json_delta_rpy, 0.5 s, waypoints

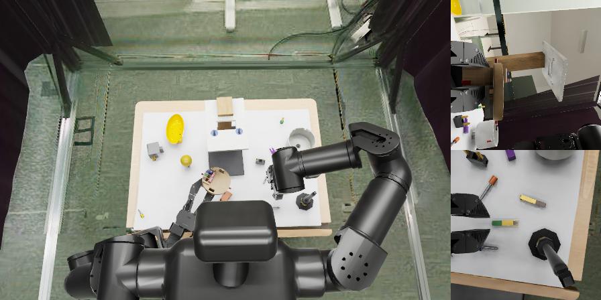R 285 -189 66, 0 -1 -100, -99 -13 0, 20. L 301 66 153, 87 -47 16, -46 -88 -12, 28. Camera 3 16 1334, 34 -1 -94, -2 -100 1

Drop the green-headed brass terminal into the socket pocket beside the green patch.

{"right": {"position": {"x": 0.7, "y": -0.5, "z": -14.6}, "rotation": {"roll": 0.5, "pitch": 0.1, "yaw": 0.5}, "grip": 0.19}, "left": {"position": {"x": 0.0, "y": 0.1, "z": -0.1}, "rotation": {"roll": 0.1, "pitch": 0.1, "yaw": 0.0}, "grip": 0.13}}
